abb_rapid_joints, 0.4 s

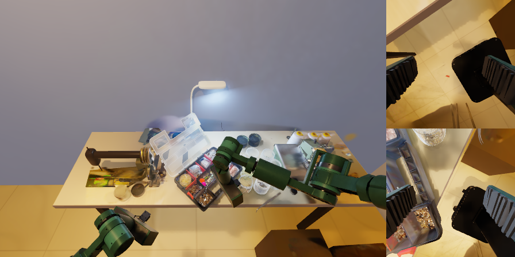R joints -50 92 39 -61 18 97 122, 419 -148 134, 11 -23 -97, -90 -44 1, 80. L joints 87 106 -60 -95 15 91 -13, 287 189 117, 22 -13 -97, -50 -86 0, 80. Torso joints 91. Base. Camera 58 -1 899, 71 1 -71, 1 -100 -1
T_ROB_R: MoveAbsJ [-49.5,91.5,38.9,-60.7,17.7,97.2,122.1], vmax, fine, tool0;
T_ROB_R: g_MoveTo 80.0;
T_ROB_L: MoveAbsJ [86.9,106.1,-60.0,-95.0,15.3,90.6,-12.9], vmax, fine, tool0;
T_ROB_L: g_MoveTo 80.0;
Set_torso [91.0];
Set_base [0.0,0.0,0.0];

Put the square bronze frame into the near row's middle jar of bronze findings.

Set_base [18.6,8.0,0.0];
